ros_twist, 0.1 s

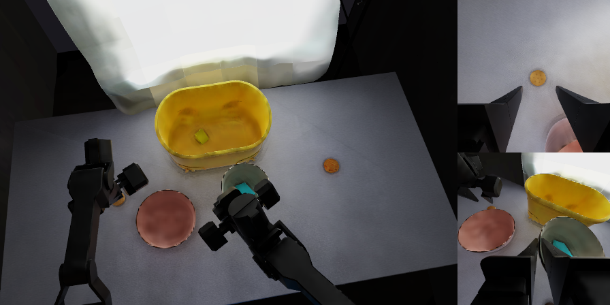R 405 -7 154, 71 33 -62, 50 -86 12, 5. L 478 278 61, 21 11 -97, 48 -88 0, 56. Camera 149 20 996, 41 -5 -91, -12 -99 0

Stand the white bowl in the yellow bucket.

right_twist: {linear: {x: 0.223, y: -0.068, z: 0.143}, angular: {x: 0.12, y: -0.07, z: -0.71}}
right_gripper: {position: 0.000}
left_twist: {linear: {x: 0.000, y: 0.000, z: 0.000}, angular: {x: 0.00, y: 0.00, z: 0.00}}
left_gripper: {position: 0.056}
